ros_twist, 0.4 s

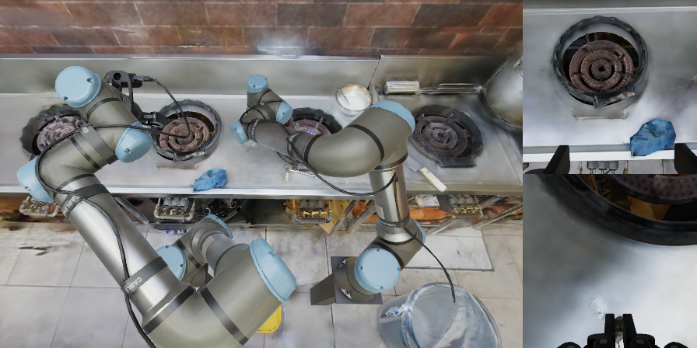R 588 58 74, -1 0 -100, -87 -49 1, 10. L 374 376 416, 45 0 -89, -1 -100 0, 88. Camera -144 24 1051, 48 1 -87, 1 -100 0

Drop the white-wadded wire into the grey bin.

right_twist: {linear: {x: -0.009, y: -0.033, z: 0.010}, angular: {x: 0.00, y: 0.00, z: 0.00}}
right_gripper: {position: 0.000}
left_twist: {linear: {x: 0.000, y: 0.000, z: 0.000}, angular: {x: 0.00, y: 0.00, z: 0.00}}
left_gripper: {position: 0.088}
